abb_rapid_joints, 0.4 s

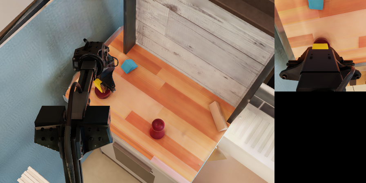R joints 38 36 -1 2 53 47, 307 243 52, 1 2 -100, -17 -99 -2, 29. Camera 68 -60 842, 32 25 -91, 62 -78 0
MoveAbsJ [38.1,35.6,-1.4,1.9,53.0,46.5], vmax, fine, tool0;
g_MoveTo 29.3;

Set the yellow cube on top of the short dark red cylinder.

MoveAbsJ [38.9,36.1,-0.8,1.3,52.6,47.2], vmax, fine, tool0;
g_MoveTo 0.0;
